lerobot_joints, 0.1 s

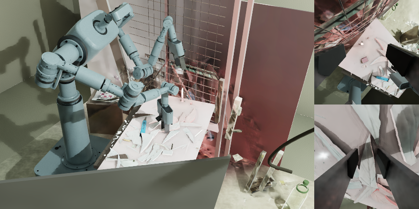R joints 18 104 0 -52 63 77 -153, 426 44 19, 2 2 -100, -67 74 0, 40. L joints 2 109 -89 -119 27 143 -28, 410 395 275, 29 0 -96, 62 -76 19, 88. Camera 922 -1475 1290, -28 78 -56, 94 34 0
{"right_j1.pos": 17.9, "right_j2.pos": 104.0, "right_j3.pos": -0.2, "right_j4.pos": -51.7, "right_j5.pos": 63.4, "right_j6.pos": 77.4, "right_j7.pos": -153.4, "right_grip.pos": 46, "left_j1.pos": 1.7, "left_j2.pos": 108.6, "left_j3.pos": -88.7, "left_j4.pos": -119.4, "left_j5.pos": 27.3, "left_j6.pos": 143.0, "left_j7.pos": -27.6, "left_grip.pos": 100}

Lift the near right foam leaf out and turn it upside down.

{"right_j1.pos": 17.9, "right_j2.pos": 104.0, "right_j3.pos": -0.3, "right_j4.pos": -51.8, "right_j5.pos": 63.4, "right_j6.pos": 77.4, "right_j7.pos": -153.3, "right_grip.pos": 40, "left_j1.pos": 1.7, "left_j2.pos": 108.6, "left_j3.pos": -88.7, "left_j4.pos": -119.4, "left_j5.pos": 27.3, "left_j6.pos": 143.0, "left_j7.pos": -27.6, "left_grip.pos": 100}
